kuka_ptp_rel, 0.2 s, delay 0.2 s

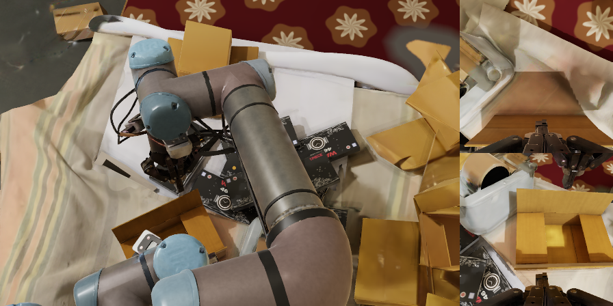R joints 112 -54 78 -85 -88 -10, 474 103 199, -45 -14 -88, -50 86 11, 0. L joints 30 -105 142 -127 -84 -93, 290 57 201, 10 6 -99, -54 84 0, 0. Camera 119 -44 1271, 38 4 -92, 11 -99 0

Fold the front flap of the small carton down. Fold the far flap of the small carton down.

R: PTP_REL {A1 -0.20, A2 -1.38, A3 2.40, A4 -1.03, A5 -0.09, A6 -0.17}
R: GRIP(0.4)
L: PTP_REL {A1 1.70, A2 0.82, A3 -0.33, A4 -0.66, A5 0.00, A6 1.71}
L: GRIP(0.2)
